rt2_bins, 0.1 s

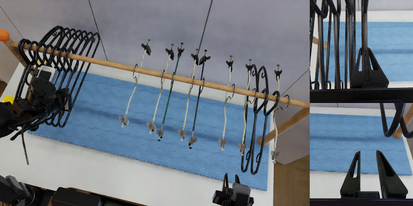R 216 -376 185, 92 4 -38, 5 -100 2, 28. L 337 193 290, 76 1 -64, 1 -100 0, 4. Camera 51 -167 982, 41 10 -91, 24 -97 0

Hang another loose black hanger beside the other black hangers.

0 128 130 128 127 128 129 182 128 128 128 128 128 128 255
